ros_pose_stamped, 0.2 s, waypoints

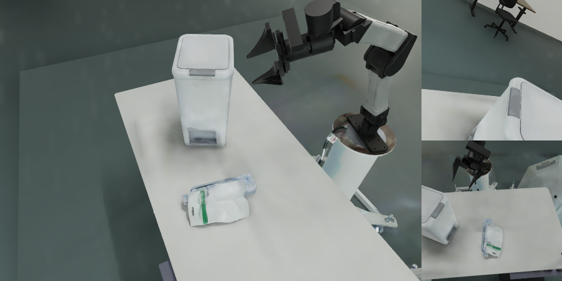R 513 49 394, 92 -18 -34, 0 -88 47, 74. Camera 742 694 842, -11 -67 -73, -98 17 0
pose: {position: {x: 0.5135, y: 0.0492, z: 0.3943}, orientation: {x: 0.806, y: 0.136, z: 0.539, w: 0.203}}
gripper: {position: 0.0740}

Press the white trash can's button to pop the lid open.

pose: {position: {x: 0.5221, y: 0.0518, z: 0.3783}, orientation: {x: 0.812, y: 0.144, z: 0.523, w: 0.216}}
